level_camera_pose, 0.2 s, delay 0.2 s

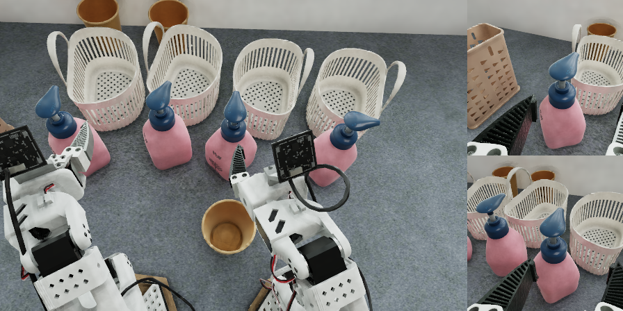R 47 363 182, -37 37 85, 92 -1 40, 59. L -197 366 184, -45 34 83, 89 4 46, 58. Camera 553, 6 90 42, 100 -6 0
R512591295463537585592499540059 L451591296455534583589504546058

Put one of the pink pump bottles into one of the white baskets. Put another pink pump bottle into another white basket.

R510590296461534585591500542058 L449591297455531583588503547058
